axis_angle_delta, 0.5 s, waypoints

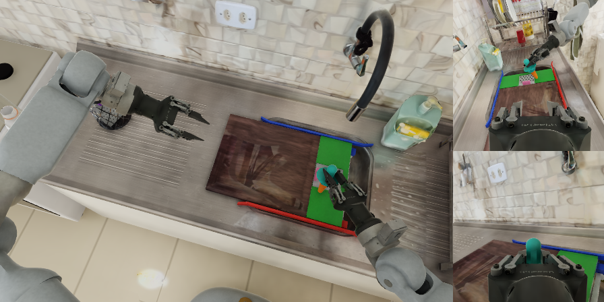R 538 -98 233, 79 56 -24, 53 -83 -18, 24. L 504 256 357, 6 -87 -49, -98 3 -18, 45. Camera 173 102 1025, 40 11 -91, 27 -96 0

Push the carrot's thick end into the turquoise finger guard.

right position: -0.3 6.4 -1.4; rotation: 0.03 0.95 -0.31 33.3; gripper: 0.0
left position: 0.0 0.0 0.0; gripper: 4.6
